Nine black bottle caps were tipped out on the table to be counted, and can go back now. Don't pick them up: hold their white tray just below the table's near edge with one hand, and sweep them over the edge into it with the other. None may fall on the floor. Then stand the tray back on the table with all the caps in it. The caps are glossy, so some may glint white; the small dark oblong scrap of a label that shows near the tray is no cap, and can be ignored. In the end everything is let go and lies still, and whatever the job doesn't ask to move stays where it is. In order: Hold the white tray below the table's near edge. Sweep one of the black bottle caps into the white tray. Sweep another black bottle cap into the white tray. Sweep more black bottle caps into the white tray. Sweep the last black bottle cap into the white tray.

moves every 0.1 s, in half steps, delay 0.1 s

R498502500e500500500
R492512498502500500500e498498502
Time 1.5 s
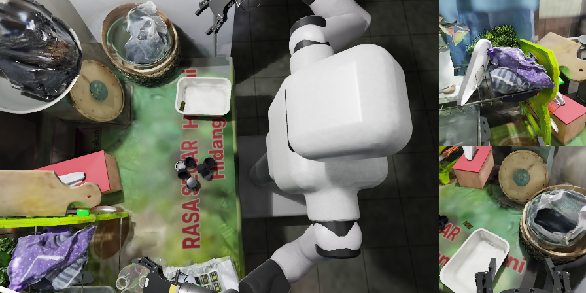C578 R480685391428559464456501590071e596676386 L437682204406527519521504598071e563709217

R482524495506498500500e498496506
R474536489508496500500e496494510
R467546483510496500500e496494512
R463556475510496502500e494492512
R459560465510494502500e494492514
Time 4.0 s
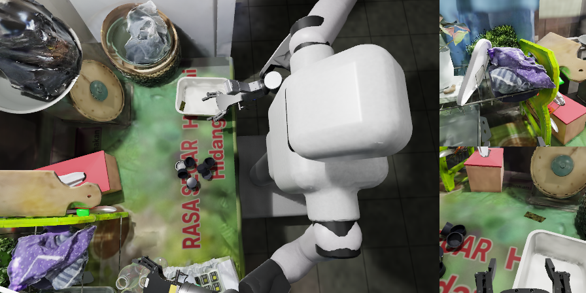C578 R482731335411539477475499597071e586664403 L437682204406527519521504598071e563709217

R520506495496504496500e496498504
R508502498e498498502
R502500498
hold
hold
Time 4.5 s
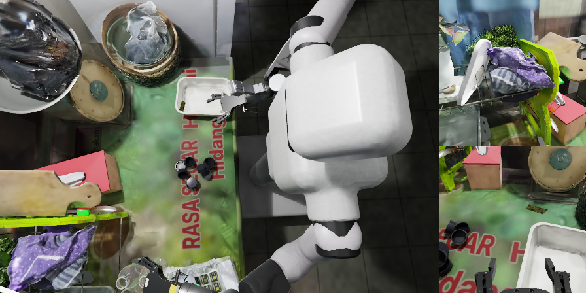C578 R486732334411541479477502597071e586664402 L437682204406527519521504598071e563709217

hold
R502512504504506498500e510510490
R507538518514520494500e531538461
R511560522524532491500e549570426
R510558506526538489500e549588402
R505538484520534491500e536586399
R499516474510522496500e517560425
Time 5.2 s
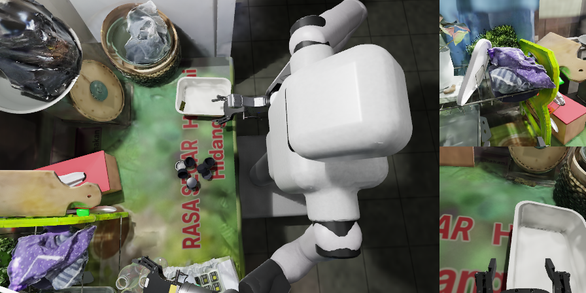C578 R488743338413549506498484599071e593675390 L437682204406527519521504598071e563709217

R497504484502508500500e505526466
R496500496
hold
hold
hold
R498500500500500500460
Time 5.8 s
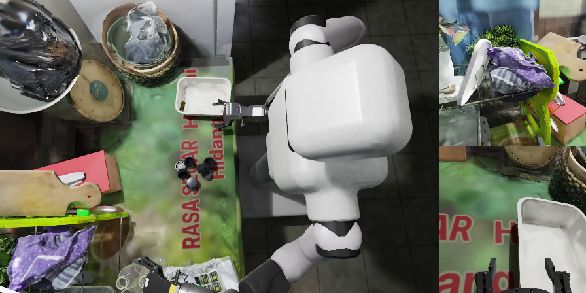C578 R488744335414549513504481598071e595682382 L437682204406527519521504598071e563709217

R498500500500500500460
R500500500500500500460
R500500500500500500461
R500500500500500500473
R500500500500500500489
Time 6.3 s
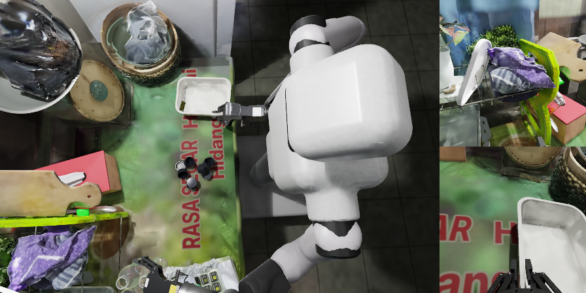C578 R488744335414549513504481598007e595682382 L437682204406527519521504598071e563709217

hold
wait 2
R500492500
R500484500
R500470500
R500462502
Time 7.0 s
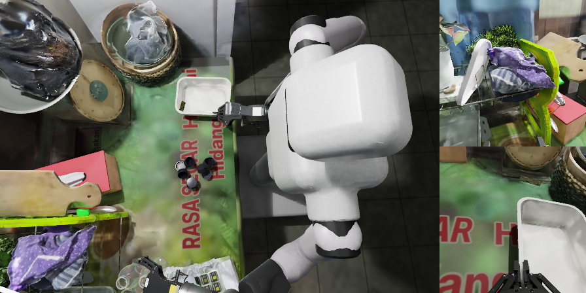C578 R488742335414549513504481598003e595681382 L437682204406527519521504598071e563709217

R500474502
R500490502
hold
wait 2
R512502504504502500498e504494502
R546510510508502502498e510478510
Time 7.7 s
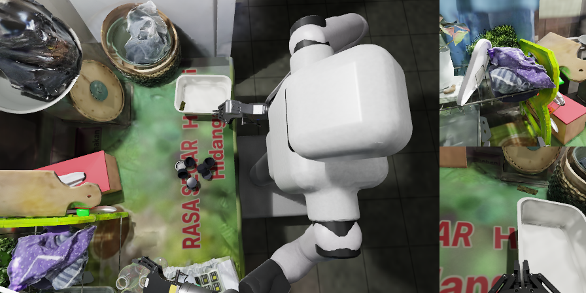C578 R488738335414549514504481598003e596679384 L437682204406527519521504598071e563709217

R594522509512498500498e519454521
R642526509514494498498e523430531
R676516504508492498498e521418535
R698502497502488496498e515412537
R700486491494486492498e509412534
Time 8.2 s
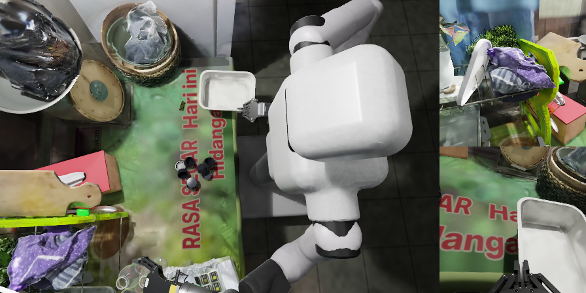C578 R516738338411543516504473596003e600666389 L437682204406527519521504598071e563709217

R686476491488488488498e501420530
R650472495488490488498e497438524
R596480497490494490498e495460516
R542494499496498494498e498484506
R512500498
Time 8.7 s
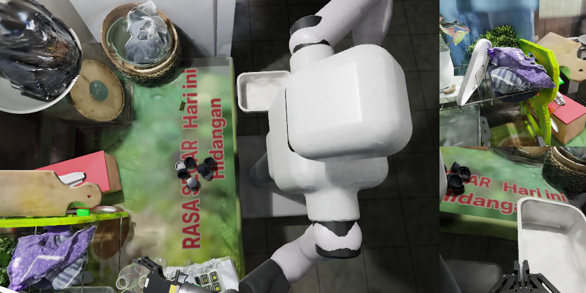C578 R550733337413549506495480598003e600651395 L437682204406527519521504598071e563709217

hold
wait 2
R502512500 L504506510502500496491
R502524500 L505512520506502492491
R500528500 L507514528506502492494
R498530500e519502479 L507512528506502492500
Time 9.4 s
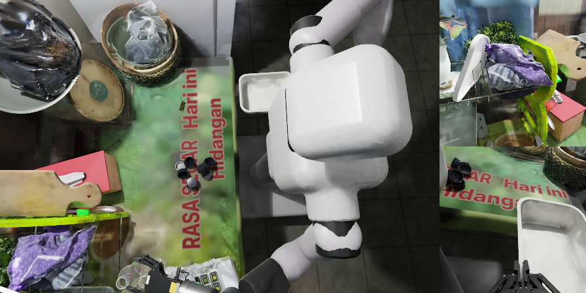C578 R552736337413550506495480598003e601652394 L438684207407530520522501598063e563709218

R496524500e521496479 L505510524506502492500
R500524504 L505510522506502494490
R502528502 L505510524504502496490
R498530502 L507512526504502496494
R496530502e515506479 L507514526504502494500
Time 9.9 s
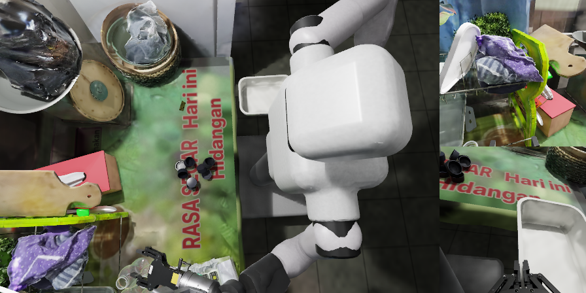C578 R552742337413550506495480598003e604654390 L439687213409534523523495597053e563709220

R496530502e519504475 L507514526504500494500
R500530504 L507514526504500494500
R500530502 L507514528504502494500
R498526500 L505512522
R498526502 L505512522504502496491
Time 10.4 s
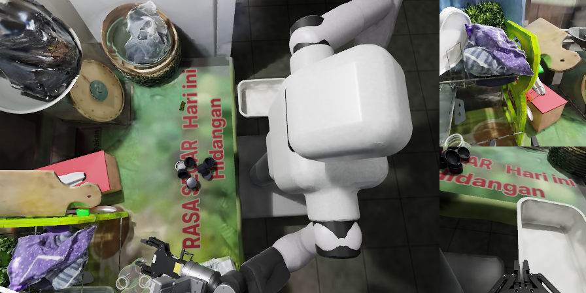C578 R551749337413550506495480598003e607657385 L441690219411537525524491597053e564710222

R498528502e513508478 L507514524504502494491
R496530500e513508474 L507514524504500494494e510498500
R498530504 L507512526504500494500
R498530502 L509514526504502494500
R498530502 L507512526504502496500
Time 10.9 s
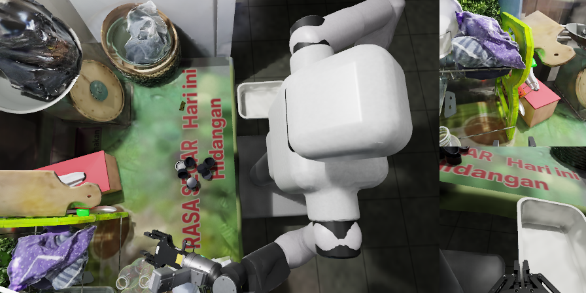C578 R551756337413550505495480598003e608660381 L442693224413540527524486596045e566710224

R498532500 L507516526504502494500
R498528500e507512478 L507514524504502494500
R494526498500498502498e507512478 L507512524504500494490
R496528500500496500498 L507514524504500494490
R494530498 L507514528506502494494e508498496
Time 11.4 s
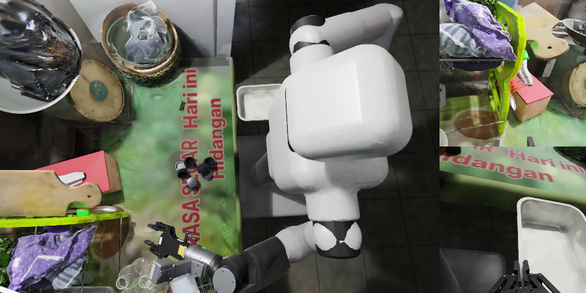C578 R551764337413549504494481598003e609665377 L444697230415543530524481595039e567710227

R492530496500496502498 L509514526506502492500e508498492
R492530494 L509516526504502492500
R494526494500496500498 L507512524504502494500
R488516488498486500498 L507512526508504490491
R485510481500474500498e489500520 L507514526510504486491
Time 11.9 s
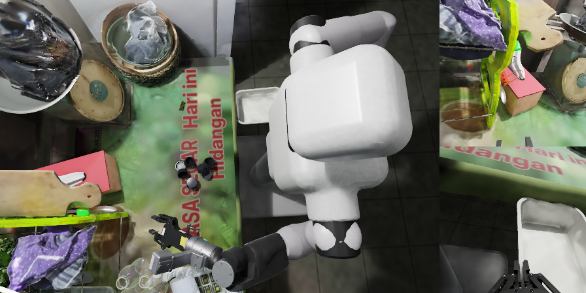C578 R550770336413549501490481598003e607670376 L446700237418547533524475594034e568710226

R485506485500474500498e489498522 L503508522510502488494
R484502487500478500498 L507518516504502486489e503482420
R485500483500476500498 L509520520506504486490
R481498479500474502498 L509520524508504486494
R481498477500474502498 L507516524508502486491e489490466
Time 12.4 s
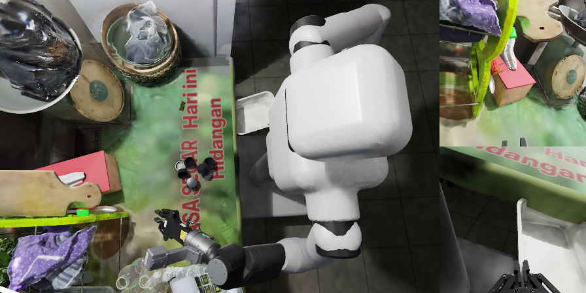C578 R547772331415550481469481593003e604669382 L447703243425552540523463590018e567708215

R481498477500474500498 L505514524508504486491e487490466
R481498477500474500498 L505516522508504486494
R481498479500476502498 L505516522508502488490
R481498479500474502498 L505514526508502488491e486496488
R481498477498474502498 L507514528510504486500e485496483
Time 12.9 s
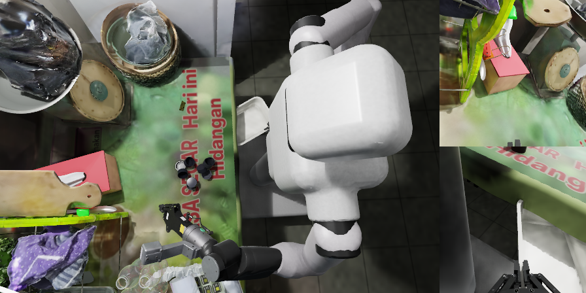C578 R543772325421550463448481583003e598670389 L449707249432557547520452586002e564706211

R481496479498474500498 L505514522508504486500
R483498477500474500498 L505514522508502486500
R481496477500474502498 L505512526510502488500e487492478
R481498477500474502498 L505512528510504488500e489484462
R481498479500474502498 L507518522508504486500
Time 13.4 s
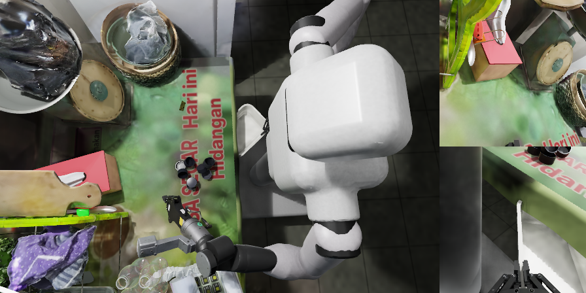C578 R539772320432550446431481569003e591670395 L451710256441559554516442580000e561706208

R481498479500474500498 L505516524508502486500
R481498477500474500498 L505514524510502486500e485482461
R481496477498474502498 L505512526510504486500e484474449
R483496477498476502498 L507518520506504486500
R483496477500476502498 L505516522508502488500
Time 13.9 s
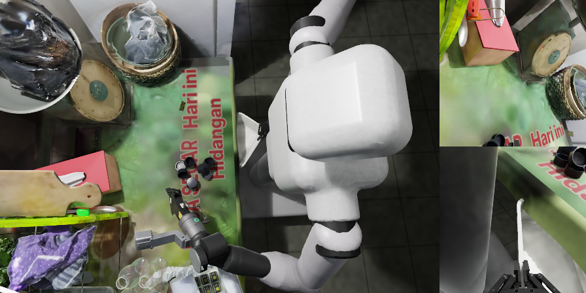C578 R536772314446550432417481552003e584671400 L453713263450561562510433574000e557702200

R485496475500474502498 L505516524510502488500e485482469
R485496475500474502498 L507514526510502486500e481478463
R487498476500474500498 L507518520506504486500
R489498474498474500498 L507516524508504486500
R489496476498476502498 L505514522510502486500
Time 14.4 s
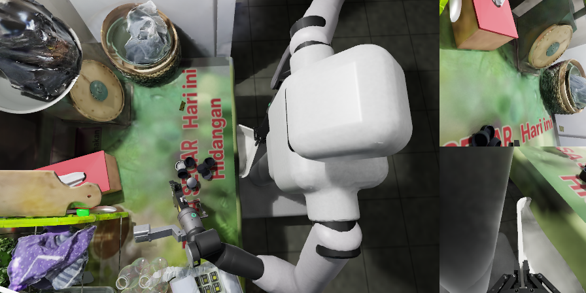C578 R534772308464550421407482531003e577674403 L455717269458560568503426567000e554699196

R488496486500486502498 L502508514506502492500e488490486
R492496486500488502498 L502508514504502494500e489486482
R499498482500484500498 L505510516504502492500
R495498480498482500498 L505510518506502490500
R493496482498484502498 L504510514506502492500
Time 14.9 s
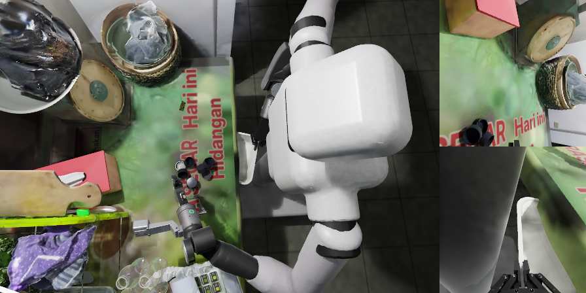C578 R533772304476550417403481517003e573676403 L456719274465559573498422563000e551698194

R492498488500488502498 L502506512506500494500
R496498488500488500498 L504506512506502494500e492494494
R496498486500488500498 L504506512504502494500e488492492
R494496486498490500498 L502508510502500494500
R496496486498490500498 L502506510504500494500
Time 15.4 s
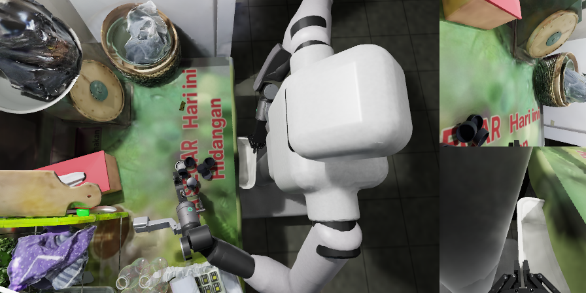C578 R533772301486550414402481506003e569679403 L457721277469557576495419559000e549698194

R496498488500490502498 L502506510504502494500
R496500490500492502498 L502504508504502496500
R498498490498494500498 L502504508502502496500
R498498492498494500498 L502504508502500496500
R498498494500494500498 L500502506
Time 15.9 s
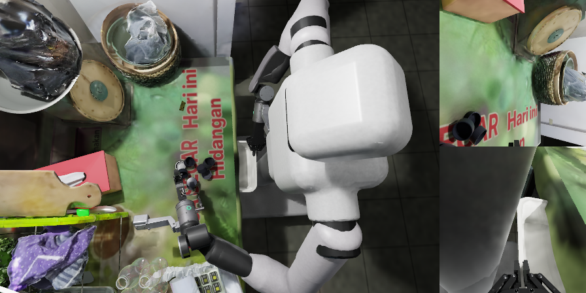C578 R532772298491549413402481499003e568681402 L458722279472556578492418557000e548698195

R498498494 L502502506504500496500
R500498492500496500498 L502504506504502496500e492494492
R500498492498494500498 L502504506502502496500e490494492
R498496492498494500498 L500504504502500496500
R498498494 L500504504504500496500
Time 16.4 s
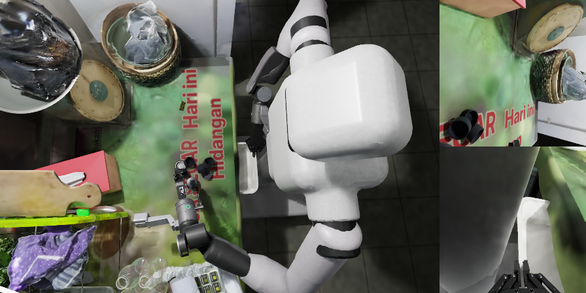C578 R532772297495549413402481494003e566682401 L458723280474555579490417554000e547698194

R498498494500496500498 L502504506504500494500
R500498492500494500498 L502504508502502494500
R498498492 L500502506502502496500
R498498492498496500498 L500502506504500496500
R500498494498494500498 L502502506
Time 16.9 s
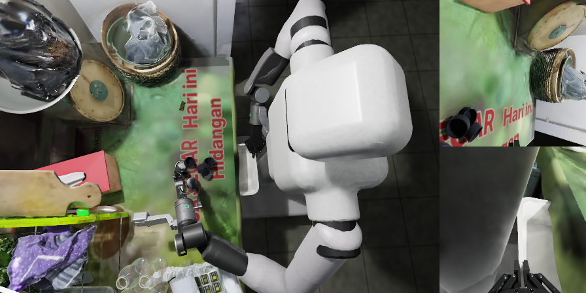C578 R532772296498549413402481491003e565683401 L458724282476554581487416552000e546698195

R498498496 L502502504
hold
hold
hold
L482520501498502508500
L460540501495502516500
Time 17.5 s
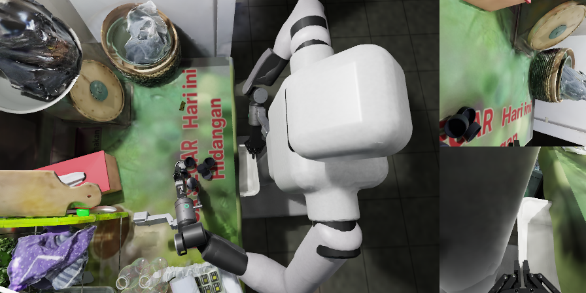C578 R532771295500549413402481489003e565684401 L458724282476553581487415552000e545699196

L450550502495500520500
L448548502495500520500
L458540501497500516500e482498503
L462546501497500516500e482492493
L462560497493500520500
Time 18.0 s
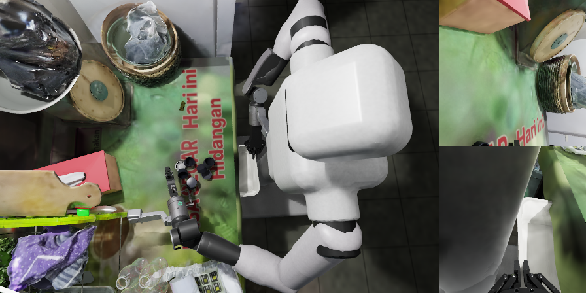C578 R532771295500549413402481489003e565684401 L446736282467551579502416555000e543702201

L474548499496500514500
L490550502
L494562500
L498548500
L512540502500500494500
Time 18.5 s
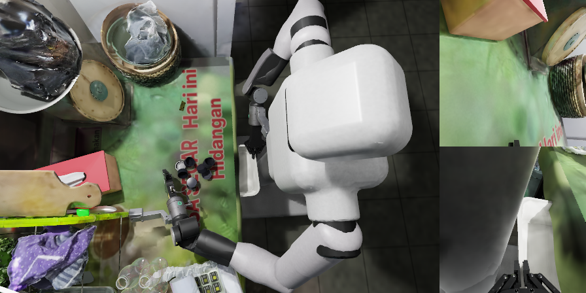C578 R532771295500549413402481489003e565684401 L442750282463551578509418557000e541702202

L522542507500502494500
L544536510502504488500
L560516514505506482500
L564502514505508480500
L560500510503508482500
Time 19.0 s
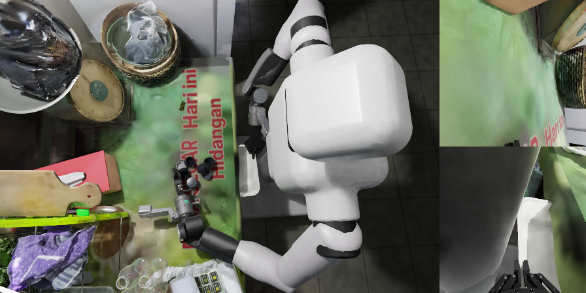C578 R532771295500549413402481489003e565684401 L452757285472552581502416555000e543702202

L560500510503508484500
L562502510503508484500
L564502508503508484500
L562500508502508486500e513486472
L562500506500508492500e515480465
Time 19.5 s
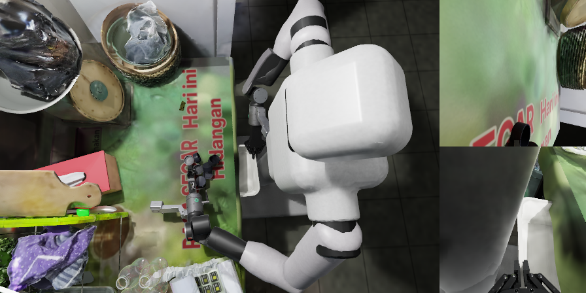C578 R532771295500549413402481489003e565684401 L467757288485553584493415552000e548702201

L564504504498510498500
L566502506500508500500
L568502506500508500500
L568500506500508500500
L566500504500508500500e523478471
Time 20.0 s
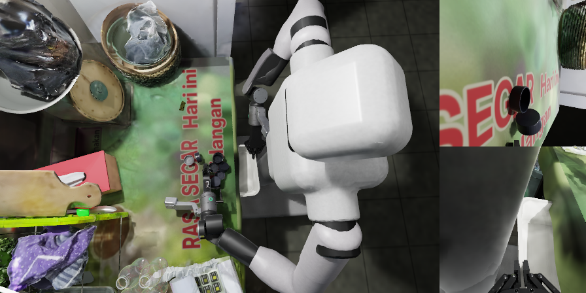C578 R532771295500549413402481489003e565684401 L483757290492553585495415553000e554698194

L568500502500510500500e519476471
L568502500498510500500
L566502502498508500500
L568500502500508498500
L566500500500508498500
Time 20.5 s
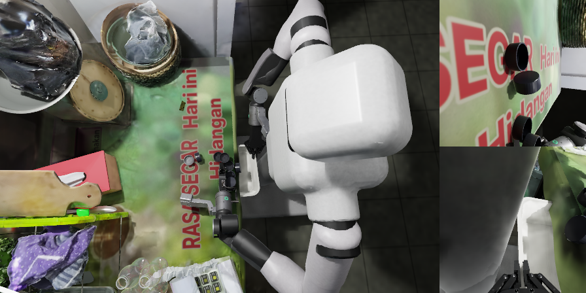C578 R532771295500549413402481489003e565684401 L498757290498553585499415553000e560694189

L562500498500508500500
L524478505
L486460508
L445436514
L427426519
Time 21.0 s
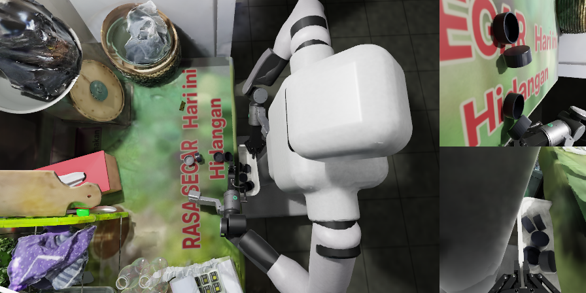C578 R532771295500549413402481489003e565684401 L505752291503553585500415553000e561692187

L413424525
L407430527
L405434525500502504500e407506515
L407436525e399496514
L405438523
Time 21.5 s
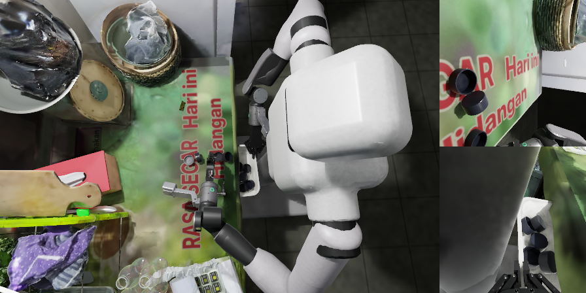C578 R532771295500549413402481489003e565684401 L485735298503553585500415553000e545695191

L407436527
L407436527500502504500
L407436525
L423448519e421470519
L439458516e435468514
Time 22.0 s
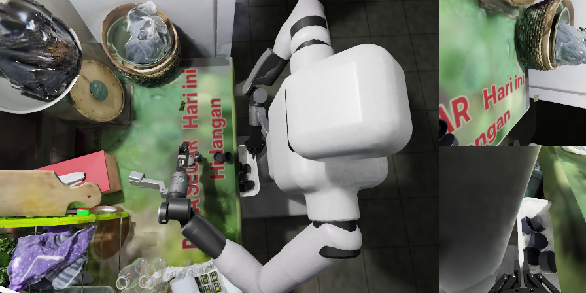C578 R532771295500549413402481489003e565684401 L464720304504553585501415553000e524693198

L468480507
L488492502
hold
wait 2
L488524500
L476550499
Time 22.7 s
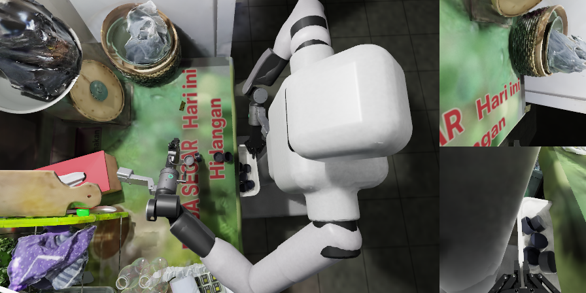C578 R532771295500549413402481489003e565684401 L458717305503553585503415553000e518690200

L472566499500496498500
L472568497500494498500
L478556499
L480556499502496498500e492502512
L478564499e490498510
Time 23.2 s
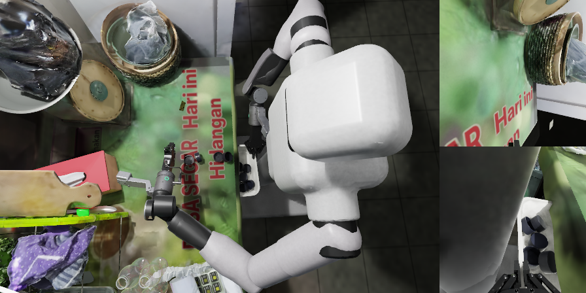C578 R532771295500549413402481489003e565684401 L451732305501553585501415553000e518693205

L482562495498496498500
L490560500
L494566502
L502552500e490494504
L510548500e492494498
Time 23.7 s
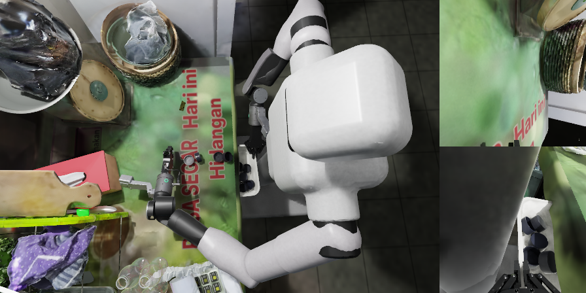C578 R532771295500549413402481489003e565684401 L448747305499553585500415553000e516694209

L510560496
L510548496
L532522501
L550506504500498500500
L566506500
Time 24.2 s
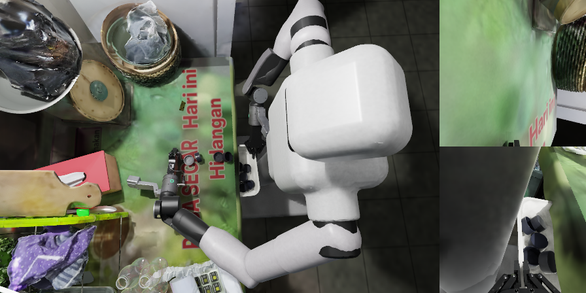C578 R532771295500549413402481489003e565684401 L452756305499553585499415553000e517695208

L568502500502498500500e545504460
L566498500e543502462
L570502500
L570502502500498498500
L568500502
